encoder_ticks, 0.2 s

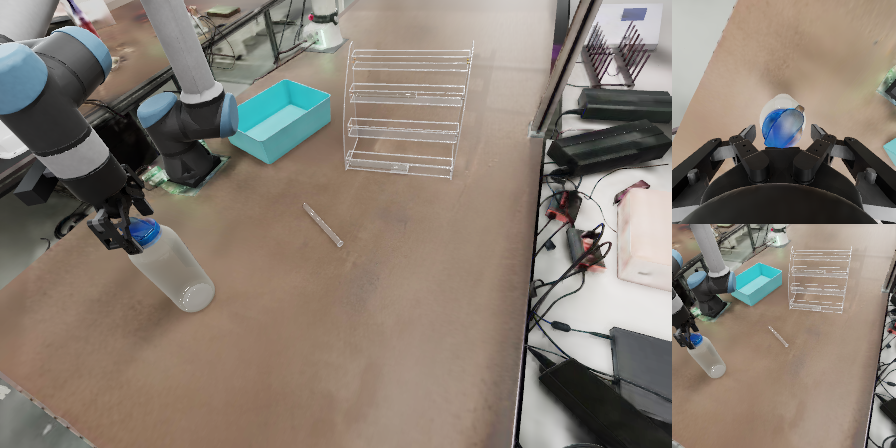R joints -244 -91 108 -107 -90 82, 326 -361 245, 0 0 -100, -56 83 0, 85. Camera 840 -540 661, -34 56 -76, 91 41 -11
-725,1012,3280,827,1022,2983,85

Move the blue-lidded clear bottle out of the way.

-724,1015,3284,819,1022,2983,85
